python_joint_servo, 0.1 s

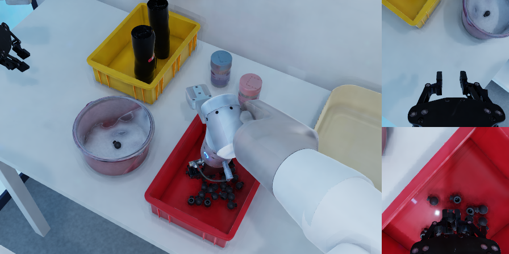R joints 94 25 -115 -86 111 50 -15, 461 -53 31, 17 19 -97, 74 -67 -1, 12. L joints -45 76 34 -99 -24 52 -70, 424 356 183, 30 -36 -88, -77 -64 0, 27. Camera 33 -265 853, 50 30 -81, 51 -86 0
right.servo_j([1.649, 0.444, -2.013, -1.503, 1.931, 0.867, -0.263])
right.gripper.move(0.012)
left.servo_j([-0.788, 1.331, 0.600, -1.732, -0.415, 0.910, -1.220])
left.gripper.move(0.027)

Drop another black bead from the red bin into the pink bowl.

right.servo_j([1.744, 0.514, -1.984, -1.598, 2.009, 0.932, -0.306])
right.gripper.move(0.000)
left.gripper.move(0.028)
